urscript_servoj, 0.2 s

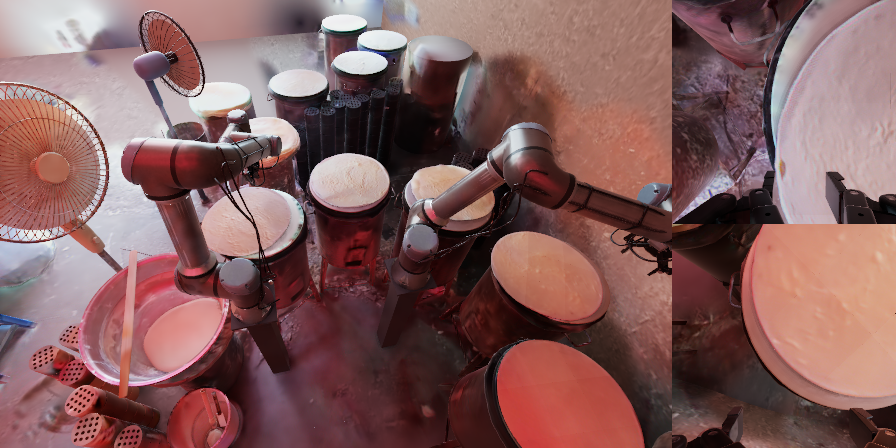R joints -30 -62 72 -100 -90 -40, -229 -964 962, 0 0 -100, 99 17 0, 87. L joints 70 -79 107 -118 -91 -88, 536 248 884, -2 0 -100, -93 38 1, 44. Camera -548 115 1823, 62 -14 -77, -22 -98 0
servoj([-0.5197, -1.0788, 1.2542, -1.7438, -1.5779, -0.6925]) # right
rq_move(2) # right
servoj([1.2229, -1.3823, 1.8746, -2.0539, -1.5798, -1.5299]) # left
rq_move(127) # left

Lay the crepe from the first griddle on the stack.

rq_move(1) # right
servoj([1.1946, -1.3677, 1.8580, -2.0601, -1.5757, -1.5461]) # left
rq_move(128) # left
